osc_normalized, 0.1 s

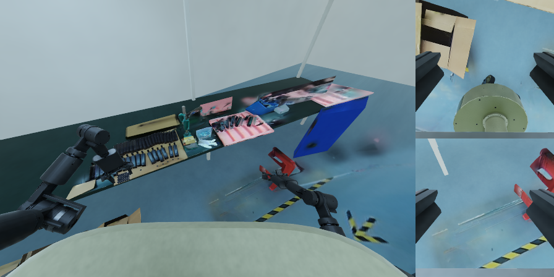R 608 -411 50, 76 1 -65, 2 -100 1, 78. L 527 479 138, 0 1 -100, 63 -78 0, 78. Base. Camera 116 -1 820, 73 0 -68, 0 -100 0

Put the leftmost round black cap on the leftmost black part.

[0.000, 0.000, 0.000, 0.000, 0.000, 0.000, -1.00, 0.000, 0.000, 0.000, 0.000, 0.000, 0.000, -1.00, 0.027, 0.013, -0.015]
